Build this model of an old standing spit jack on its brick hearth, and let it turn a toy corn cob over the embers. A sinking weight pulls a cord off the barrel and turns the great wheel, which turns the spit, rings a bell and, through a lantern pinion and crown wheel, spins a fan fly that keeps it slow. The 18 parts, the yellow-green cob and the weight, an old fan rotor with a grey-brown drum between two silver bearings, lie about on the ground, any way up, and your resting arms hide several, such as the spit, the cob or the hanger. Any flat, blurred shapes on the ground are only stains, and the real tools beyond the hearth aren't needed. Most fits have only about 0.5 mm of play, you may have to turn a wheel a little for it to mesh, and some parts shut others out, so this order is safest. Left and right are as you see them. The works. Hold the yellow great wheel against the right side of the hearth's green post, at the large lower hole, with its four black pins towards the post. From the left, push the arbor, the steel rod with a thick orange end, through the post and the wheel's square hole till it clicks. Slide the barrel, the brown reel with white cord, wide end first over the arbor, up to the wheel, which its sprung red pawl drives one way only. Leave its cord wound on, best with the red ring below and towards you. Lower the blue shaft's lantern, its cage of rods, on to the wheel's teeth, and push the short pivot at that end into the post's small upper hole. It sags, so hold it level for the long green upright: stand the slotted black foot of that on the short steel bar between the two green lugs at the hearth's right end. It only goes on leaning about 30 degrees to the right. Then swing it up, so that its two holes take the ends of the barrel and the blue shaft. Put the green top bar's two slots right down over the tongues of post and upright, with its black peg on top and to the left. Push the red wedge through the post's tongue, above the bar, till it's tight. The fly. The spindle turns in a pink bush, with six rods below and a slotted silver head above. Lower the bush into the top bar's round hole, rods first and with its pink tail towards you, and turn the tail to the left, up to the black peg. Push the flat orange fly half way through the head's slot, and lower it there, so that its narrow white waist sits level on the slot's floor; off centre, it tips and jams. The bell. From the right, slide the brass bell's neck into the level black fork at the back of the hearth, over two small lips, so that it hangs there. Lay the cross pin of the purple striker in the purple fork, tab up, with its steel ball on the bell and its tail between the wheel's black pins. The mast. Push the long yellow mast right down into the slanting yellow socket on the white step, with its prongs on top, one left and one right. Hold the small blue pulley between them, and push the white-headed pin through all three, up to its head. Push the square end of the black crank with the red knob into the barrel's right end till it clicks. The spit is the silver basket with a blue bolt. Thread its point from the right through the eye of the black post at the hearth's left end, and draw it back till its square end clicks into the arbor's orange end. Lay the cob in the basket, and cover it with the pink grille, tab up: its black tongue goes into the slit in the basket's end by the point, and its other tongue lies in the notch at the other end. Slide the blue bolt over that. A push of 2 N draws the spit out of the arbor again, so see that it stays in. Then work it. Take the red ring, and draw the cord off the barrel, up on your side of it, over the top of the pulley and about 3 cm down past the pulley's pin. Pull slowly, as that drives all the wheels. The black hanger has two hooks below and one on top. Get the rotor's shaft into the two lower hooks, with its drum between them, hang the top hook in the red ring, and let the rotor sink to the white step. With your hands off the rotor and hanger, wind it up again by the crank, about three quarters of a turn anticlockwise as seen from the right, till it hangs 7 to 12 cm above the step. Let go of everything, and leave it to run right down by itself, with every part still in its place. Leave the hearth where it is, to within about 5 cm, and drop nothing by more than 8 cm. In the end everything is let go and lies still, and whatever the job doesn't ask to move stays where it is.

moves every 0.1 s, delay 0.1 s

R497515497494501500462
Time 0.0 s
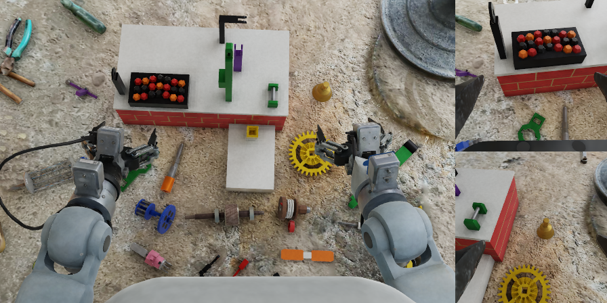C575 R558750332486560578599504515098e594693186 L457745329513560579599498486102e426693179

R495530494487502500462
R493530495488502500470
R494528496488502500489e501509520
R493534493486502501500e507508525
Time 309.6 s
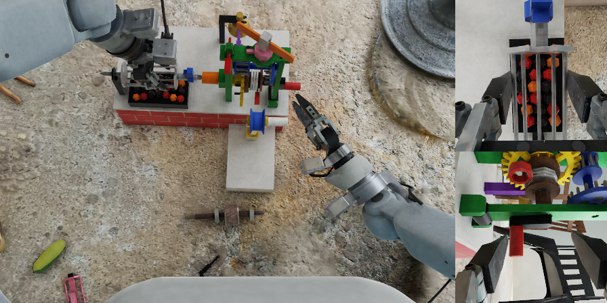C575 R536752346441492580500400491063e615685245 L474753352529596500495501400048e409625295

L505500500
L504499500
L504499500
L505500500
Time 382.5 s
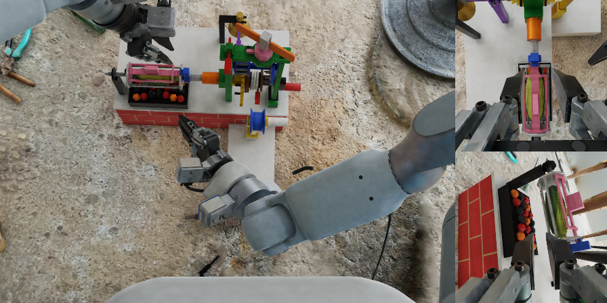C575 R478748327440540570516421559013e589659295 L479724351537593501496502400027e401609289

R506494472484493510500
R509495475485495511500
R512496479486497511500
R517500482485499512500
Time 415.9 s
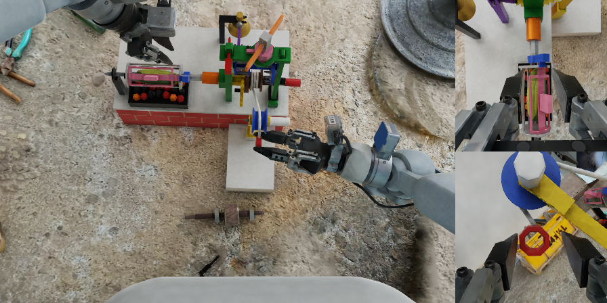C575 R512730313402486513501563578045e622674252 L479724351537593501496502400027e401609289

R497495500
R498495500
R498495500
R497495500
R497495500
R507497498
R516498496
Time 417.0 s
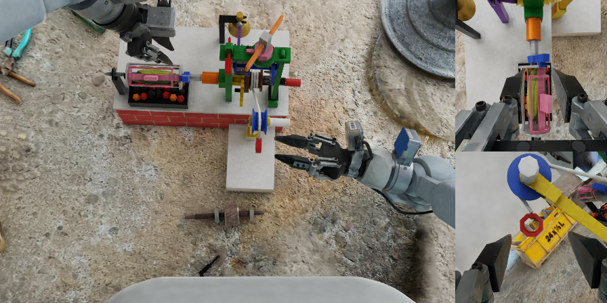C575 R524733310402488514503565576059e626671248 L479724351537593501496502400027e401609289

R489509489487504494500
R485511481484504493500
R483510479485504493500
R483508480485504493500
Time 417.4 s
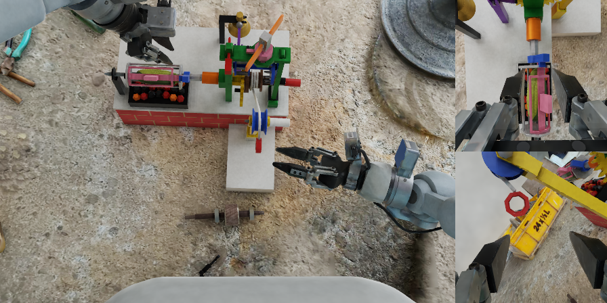C575 R521741306403507524520578559059e632665243 L479724351537593501496502400027e401609289

R483508481484504494500e510490485
R482508481484504494500e507492486
R483508483485505494500
R483506484485505494500
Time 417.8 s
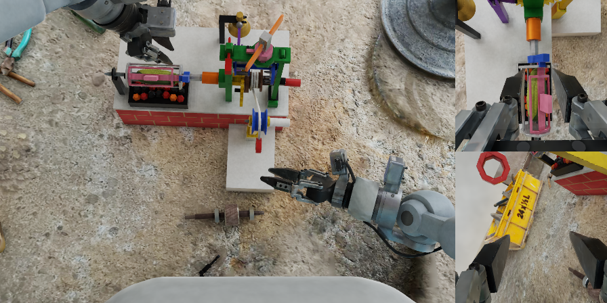C575 R516748300407525528535586537059e635661239 L479724351537593501496502400027e401609289

R483507482485505493500
R483508481485504493500
R482508481485504494500
R482508483485505494500
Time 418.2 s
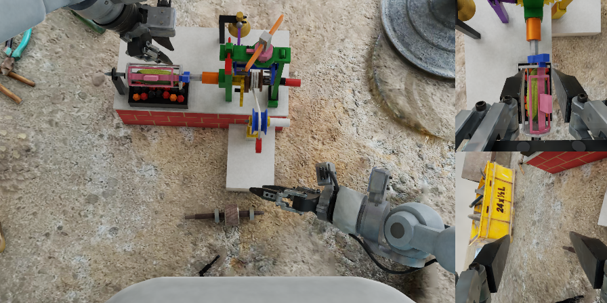C575 R513755294415544528549586514059e636660238 L479724351537593501496502400027e401609289

R482508483484505494500
R481508482484505494500
R481508484485504494500
R482507484485504494500
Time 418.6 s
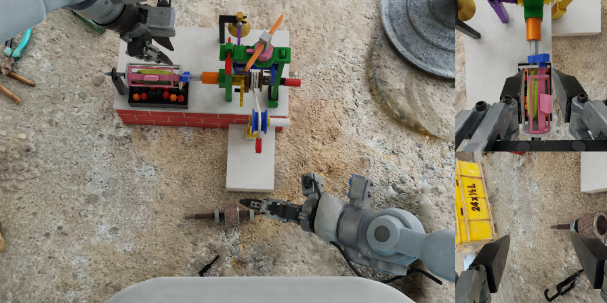C575 R509761287422559523559581493059e635662239 L479724351537593501496502400027e401609289

R482507487486505493500
R482507488486505493500e488519504
R481506489486505494500e486521504
R482508487485505494500
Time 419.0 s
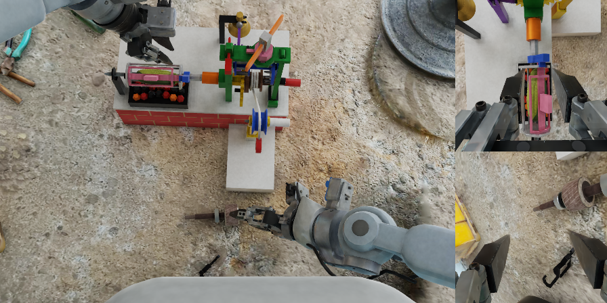C575 R505768280434574512568566469059e630669241 L479724351537593501496502400027e401609289

R482509487485506493500
R483509489486506493500
R484509491486506493500
R486511491486506493500
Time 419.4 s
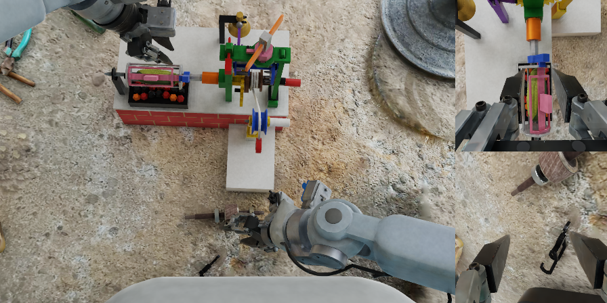C575 R501773273444583501572550452059e623677245 L479724351537593501496502400027e401609289

R485511492486506493500
R486512491486506492500
R485512492486506492500
R486511493487505493500
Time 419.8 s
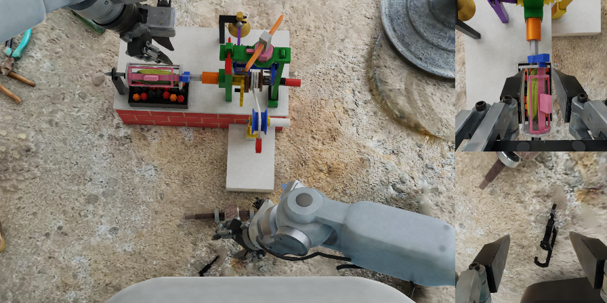C575 R497780267454588486573528437059e613685249 L479724351537593501496502400027e401609289

R489510495489504494500
R491508497491504495500e479516499
R493503501496503498500e486512494
R493502500496503499500
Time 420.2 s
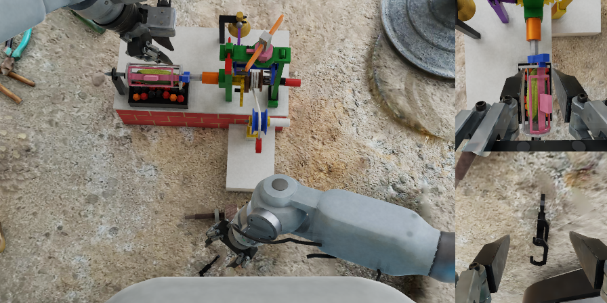C575 R494783264460589477572514432059e604690251 L479724351537593501496502400027e401609289

R494503497495503498500
R492503498496503498500
R493503499496502498500
R493503498495502498500e486510495
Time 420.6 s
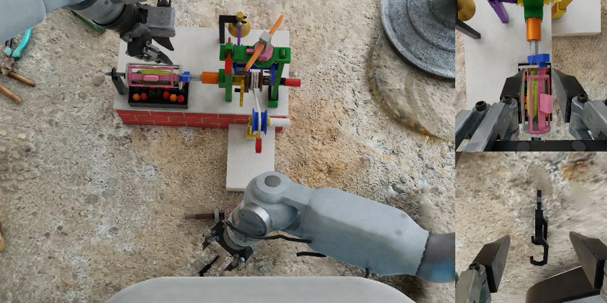C575 R493786262464589471570505429059e600693250 L479724351537593501496502400027e401609289

R494503500496502498500e485511494
R494501500497502499500
R495499501
R496498503
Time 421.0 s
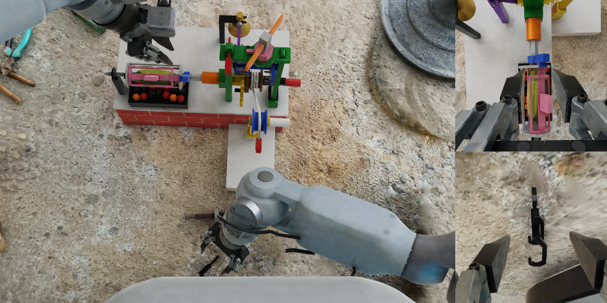C575 R492787261466588468569501428059e597695249 L479724351537593501496502400027e401609289

R496498503
R496498503
R496497502
R496497502
R496497502
R496497502
R496497502
R496497502
R497498502
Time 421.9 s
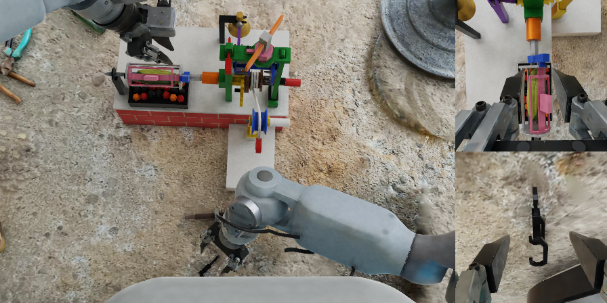C575 R492787261466588468569501428059e597696249 L479724351537593501496502400027e401609289

R498499502
hold
hold
hold
R497511497501500501466
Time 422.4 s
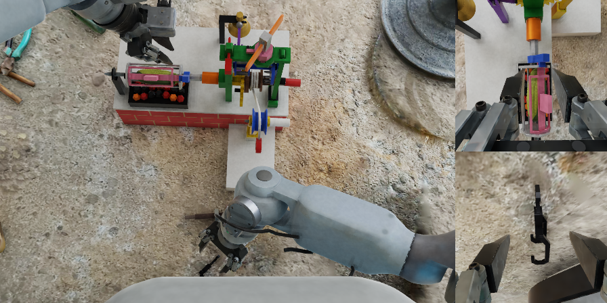C575 R491786261465588469569501427059e596696249 L479724351537593501496502400027e401609289

R494520494500500501466
R496523489499500499475
R497519490499500499492
R497516492e491507489
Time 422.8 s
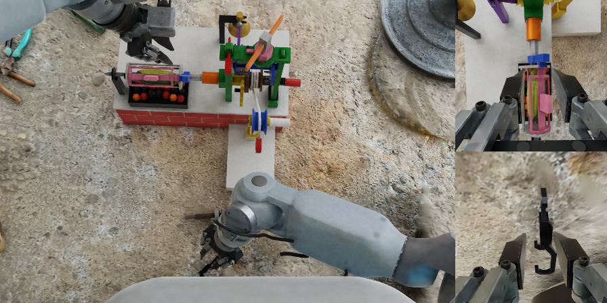C575 R488793260464588470568503427027e593698247 L479724351537593501496502400027e401609289

R498514493e492507489
R499508494
R500507496
R499507496
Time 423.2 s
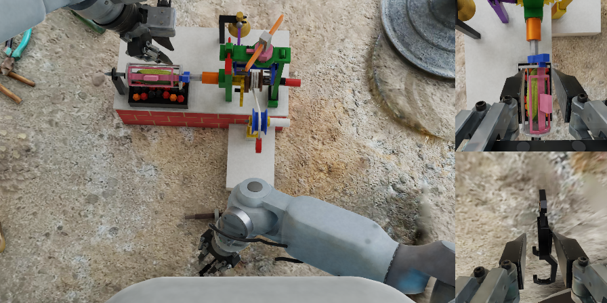C575 R488796259464588469568502427027e591699246 L479724351537593501496502400027e401609289

R499508495
R499509494
R499509494
R500507494
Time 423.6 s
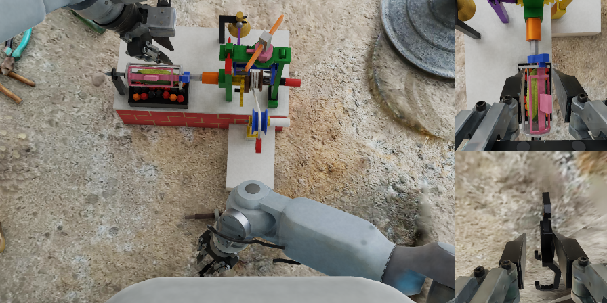C575 R487799258464588469568502427027e590700245 L479724351537593501496502400027e401609289

R501504496
R501502497
R501501497500499500473
R501502497500499500473
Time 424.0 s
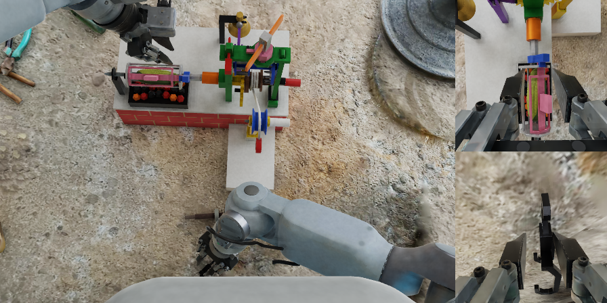C575 R486799258464588469568502427018e590700245 L479724351537593501496502400027e401609289

R501501497500500500482
R501501498500500500491
R501501498500500499491
R501501498500500499491
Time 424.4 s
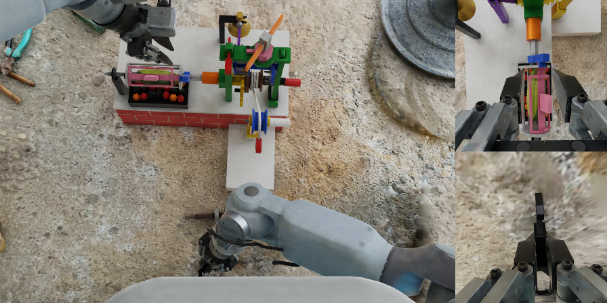C575 R486800257464588469568502427010e590700245 L479724351537593501496502400027e401609289

R501501498
R501501498
R501501498
R501501499
R501501499
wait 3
R501482499502496500491
R501463499504492499491
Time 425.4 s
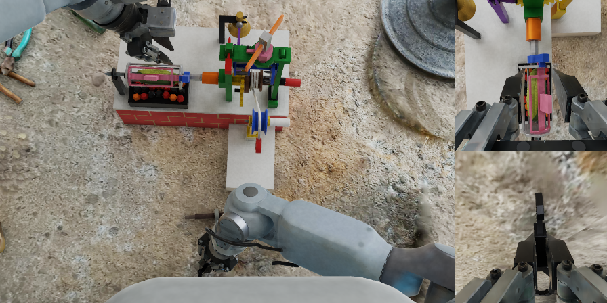C575 R487798256466589469570502428010e590700246 L479724351537593501496502400027e401609289

R497466502508487499491
R494481504510484500491
R496490500510483499491
R497491502510482498491
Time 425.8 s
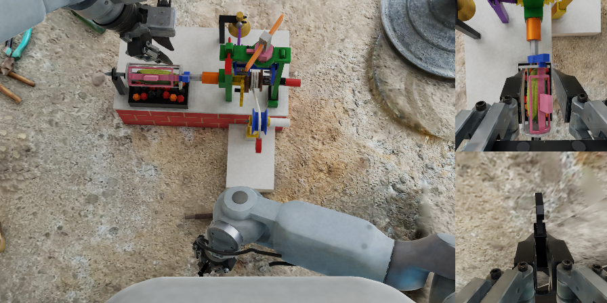C575 R487789257475594475584509447010e590698251 L479724351537593501496502400027e401609289

R496490503510482499491
R497490505510483499491
R498490505510483499491
R497490507510482500491e497490524
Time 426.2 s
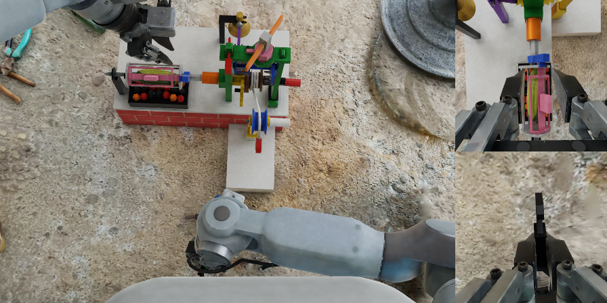C575 R487786258481597483595513471010e588695258 L479724351537593501496502400027e401609289

R498490509510482501491e499488526
R499489513511482501491
R499489512511483501491
R499489512510483501491
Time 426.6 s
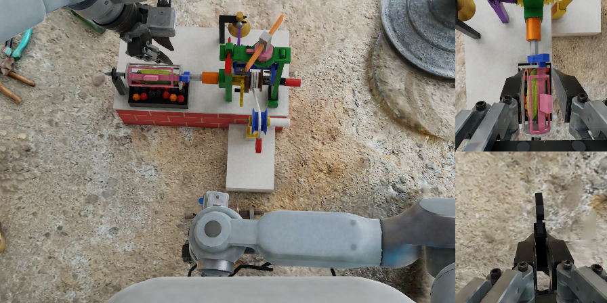C575 R486783262483598493598517494010e588692265 L479724351537593501496502400027e401609289

R499489513510483501491
R500489517511483501491
R501489517511483502491e506484519
R501489518511483503491e508483519
